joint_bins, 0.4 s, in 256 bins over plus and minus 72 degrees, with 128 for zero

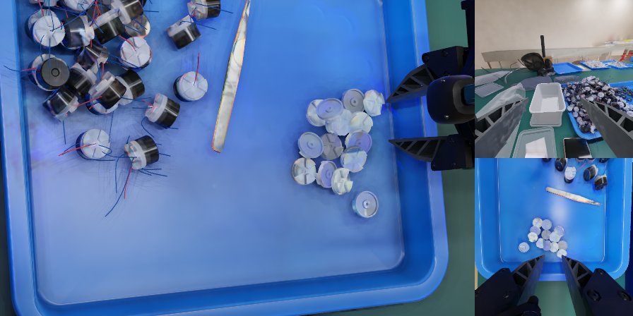R joints 26 -28 -77 -117 34 20 22, 246 -253 44, 1 18 -98, 100 4 1, 27. L joints 137 -66 -92 -135 -19 11 9, 360 208 197, 96 -10 -26, -11 -99 -2, 83. Camera 157 207 726, 8 -43 -90, -3 -90 43

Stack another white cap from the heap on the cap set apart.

128 124 128 133 122 118 131 82 128 128 128 128 128 128 128 255
